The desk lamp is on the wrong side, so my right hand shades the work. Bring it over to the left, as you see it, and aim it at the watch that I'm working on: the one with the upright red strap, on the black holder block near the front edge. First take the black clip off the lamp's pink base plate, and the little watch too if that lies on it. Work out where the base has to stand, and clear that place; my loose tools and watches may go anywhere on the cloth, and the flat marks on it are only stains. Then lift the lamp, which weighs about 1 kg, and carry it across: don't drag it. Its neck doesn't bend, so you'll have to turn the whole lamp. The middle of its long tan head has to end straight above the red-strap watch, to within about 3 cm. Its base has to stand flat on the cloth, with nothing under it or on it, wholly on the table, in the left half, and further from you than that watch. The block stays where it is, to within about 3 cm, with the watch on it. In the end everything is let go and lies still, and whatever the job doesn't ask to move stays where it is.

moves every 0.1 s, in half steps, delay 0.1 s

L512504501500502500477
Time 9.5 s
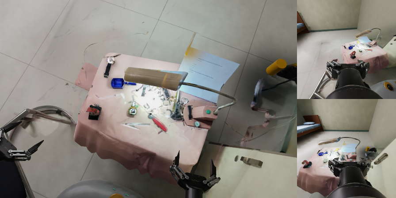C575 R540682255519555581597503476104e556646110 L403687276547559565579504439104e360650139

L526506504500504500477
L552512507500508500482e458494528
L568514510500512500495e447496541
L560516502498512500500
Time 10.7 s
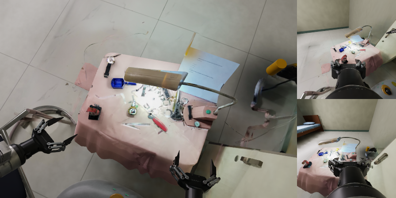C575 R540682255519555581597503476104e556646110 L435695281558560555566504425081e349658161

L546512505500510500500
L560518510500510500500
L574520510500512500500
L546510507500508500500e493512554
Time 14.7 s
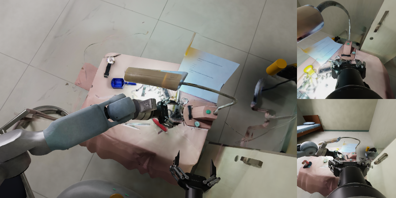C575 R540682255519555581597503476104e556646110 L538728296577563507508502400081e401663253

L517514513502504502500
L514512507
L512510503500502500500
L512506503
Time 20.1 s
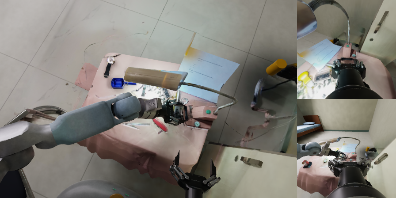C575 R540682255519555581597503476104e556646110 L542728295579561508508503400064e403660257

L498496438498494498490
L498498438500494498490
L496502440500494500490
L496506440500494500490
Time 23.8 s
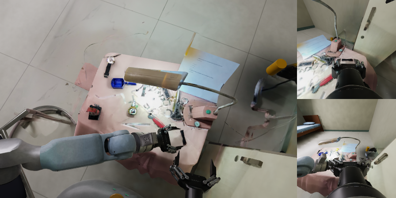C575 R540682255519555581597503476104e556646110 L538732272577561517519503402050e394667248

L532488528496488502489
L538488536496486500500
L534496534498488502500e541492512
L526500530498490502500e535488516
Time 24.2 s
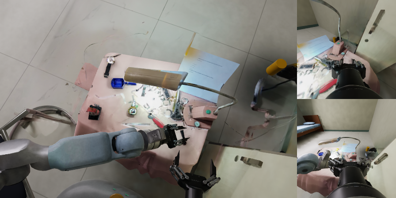C575 R540682255519555581597503476104e556646110 L545730278575563521528500404040e400667248

L523500523500492502500
L517504517500494502500
L515504511498496500500
L513502515498494500500e517488515
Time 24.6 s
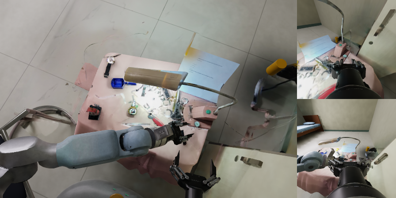C575 R540682255519555581597503476104e556646110 L548730281574563524531500405040e405666250

L511504513e515484519
L510500509
L508504506500498500500
L510504507500496500500
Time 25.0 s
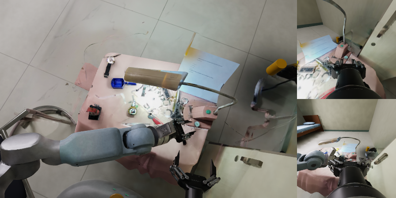C575 R540682255519555581597503476104e556646110 L550730283573564526534499406040e408664252

L512502507e515488513
L506502504e509486515
L502502506
hold
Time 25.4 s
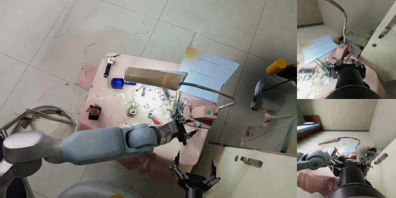C575 R540682255519555581597503476104e556646110 L552730284573563526535499406040e410663253

hold
hold
hold
L502504500
L504506500
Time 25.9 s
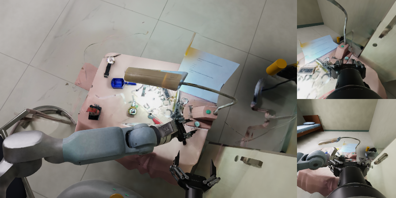C575 R540682255519555581597503476104e556646110 L552731284573563527535499406040e410663253

L506508500
L506510500
L506510502e513488511
L504508502e509486515
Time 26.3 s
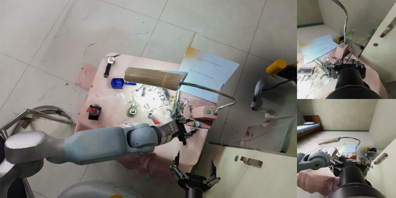C575 R540682255519555581597503476104e556646110 L553733284573563526535498406040e411662253

L504506504
L506508502
L506510500
L504508500
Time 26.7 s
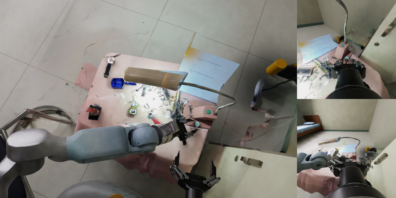C575 R540682255519555581597503476104e556646110 L553734285573563527535499406040e413661255

L502508500
L502508500e508492508
L500510498e506490508
L498510500
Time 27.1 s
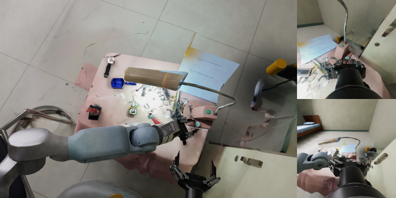C575 R540682255519555581597503476104e556646110 L554735285573563526535499406040e414660255

L496512500
L500500500
L500500500500500500500
L500500500
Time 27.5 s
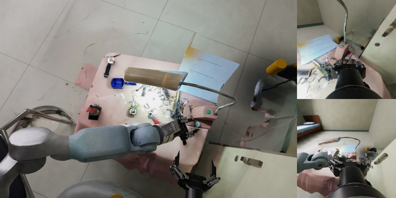C575 R540682255519555581597503476104e556646110 L555735286573563527535499406040e414660255

hold
hold
hold
L500504498500500500494
L502504498500500500494
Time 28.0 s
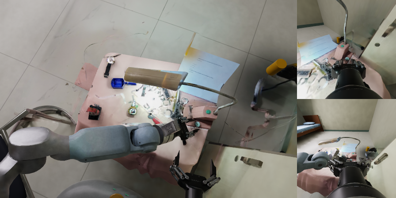C575 R540682255519555581597503476104e556646110 L555734286573563527535499406039e415659256

L502504498500500500472
L502502496500500500475
L500502496500500500481
L500502496498500500481
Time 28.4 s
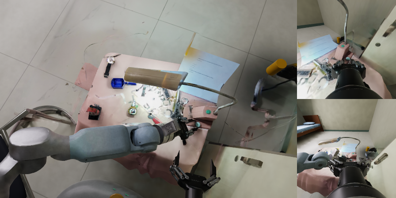C575 R540682255519555581597503476104e556646110 L555735286573562527535499406030e414659256

L500502494498500500481
L498488496
L496476494
L485460491
L475450488
L483464491
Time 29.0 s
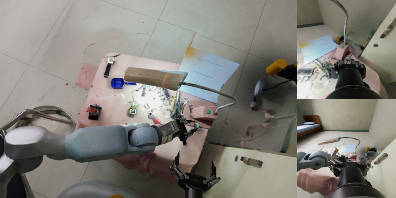C575 R540682255519555581597503476104e556646110 L551729285573563527535499407030e411659257

L498482492
L504494494
hold
hold
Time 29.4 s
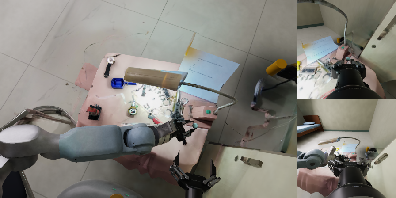C575 R540682255519555581597503476104e556646110 L551727284573563527535499406030e407659257

L494498500
L488498503
L469498510
L457498515
L451498521
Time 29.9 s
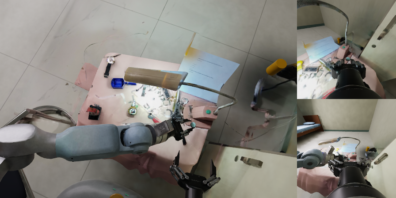C575 R540682255519555581597503476104e556646110 L546727286573563527535499406030e403658258

L449496523e455482515
L448498527e457480515
L450498531502502502490
L452500533
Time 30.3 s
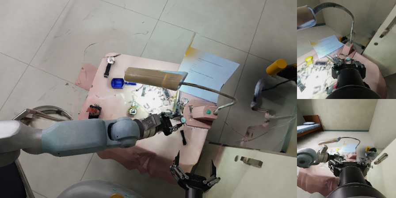C575 R540682255519555581597503476104e556646110 L535727291573563527535499406030e394655261

L452500533
L450504535
L450506533500500502490
L452510533
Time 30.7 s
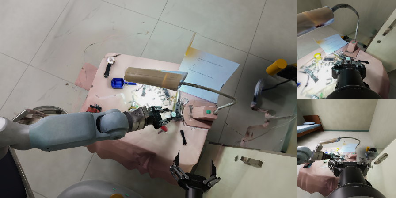C575 R540682255519555581597503476104e556646110 L525727298572564527535499406030e387652262

L452510535
L452516537
L451518541e474500492
L458522538e481504491
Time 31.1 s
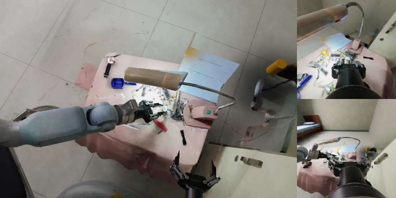C575 R540682255519555581597503476104e556646110 L517729304573564526534500406030e382650262

L462526534
L473530522
L481530515
L490526505
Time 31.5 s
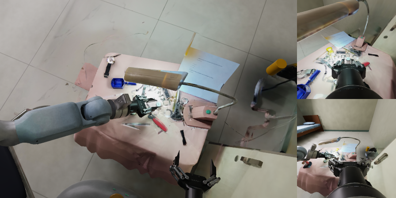C575 R540682255519555581597503476104e556646110 L512734310572563527535500406030e380650261

L496522498
L498512496498500502514
L498506496498500502513
L498502500500500500511
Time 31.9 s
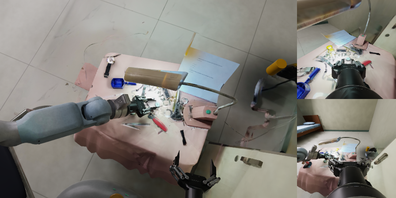C575 R540682255519555581597503476104e556646110 L511736310572564526535499406039e381651261

hold
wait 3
L498496498
L496488498
L494480498
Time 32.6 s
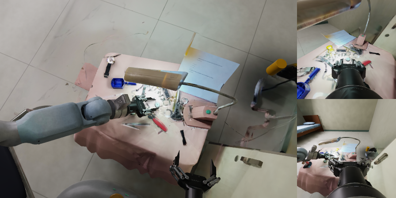C575 R540682255519555581597503476104e556646110 L511735309572564526535499406042e380650261

L494474500
L496472502
L498474502
L500484502
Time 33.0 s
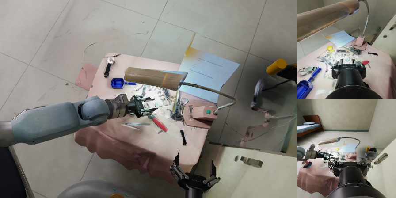C575 R540682255519555581597503476104e556646110 L510732309572564526535499406042e378649261

L502492502
L502496502
L500496502
L500496502
hold
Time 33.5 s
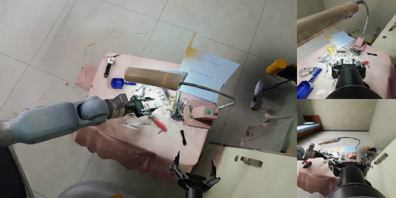C575 R540682255519555581597503476104e556646110 L510731309572564526535499406042e377649261

hold
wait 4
L494498500500500502533
L486496499500502506533
L470494496499506512524
